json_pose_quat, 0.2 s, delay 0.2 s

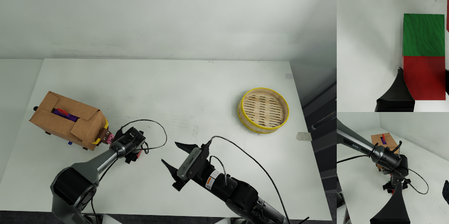R 210 -21 334, 56 75 -36, 80 -60 0, 60. L 302 150 20, 6 15 -99, 94 -34 0, 56. Camera 62 -21 943, 42 2 -91, 2 -100 -2
{"right": {"position": [0.210, -0.021, 0.334], "rotation": [0.256, -0.736, -0.369, -0.506], "gripper": 0.060}, "left": {"position": [0.302, 0.150, 0.020], "rotation": [0.046, -0.816, -0.573, -0.067], "gripper": 0.056}}

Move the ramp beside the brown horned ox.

{"right": {"rotation": [0.255, -0.737, -0.369, -0.506]}, "left": {"position": [0.300, 0.156, 0.018], "rotation": [0.050, -0.816, -0.572, -0.067], "gripper": 0.015}}
